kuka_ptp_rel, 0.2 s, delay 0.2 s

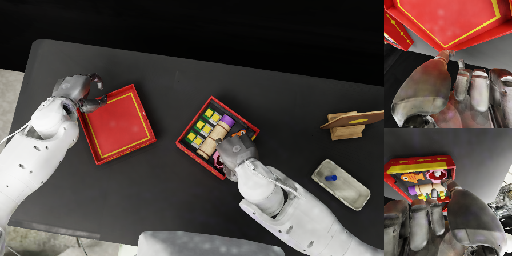R joints 46 -35 22 107 -129 32 -26, 370 -28 106, 3 1 -100, -96 -27 -3, 23, tips -48 -79 195, -45 -109 195, -26 -77 96, -8 -80 90, 10 -87 79. L joints 34 -60 46 81 -97 1 -16, 494 358 78, 21 -31 -93, 83 56 0, 22, tips -46 80 192, -44 110 193, -25 79 99, -6 81 93, 14 87 84. Camera 257 46 1030, 19 3 -98, 18 -98 0

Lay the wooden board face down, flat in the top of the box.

R: PTP_REL {A1 4.77, A2 -3.90, A3 -2.12, A4 -4.08, A5 1.47, A6 -3.51, A7 7.20}
R: GRIP(21.5)
L: GRIP(24.7)
